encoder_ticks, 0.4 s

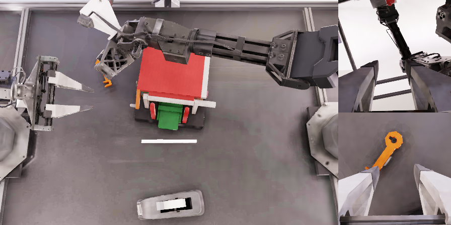R joints -18 42 -32 -3 50 16, 203 141 103, 19 48 -86, 85 -51 -10, 38. L joints 36 -40 74 -110 38 -40, 56 174 199, -2 -97 -24, 97 -8 24, 28. Camera -161 14 798, 30 -2 -96, -1 -100 1
1845,2530,1680,2011,2613,2233,38,2452,1589,2890,797,2475,1589,28

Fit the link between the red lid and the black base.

1851,2592,1598,1995,2608,2179,38,2449,1588,2888,792,2466,1601,29
